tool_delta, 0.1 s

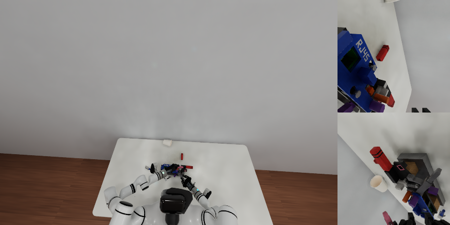R 115 1193 334, -49 44 75, -53 53 -66, 21. L 74 1163 412, 81 42 42, 28 -89 35, 12. Camera 1338, 0 75 66, 100 0 0

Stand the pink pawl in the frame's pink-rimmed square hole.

R512506497507501509501 L494508512498494519488
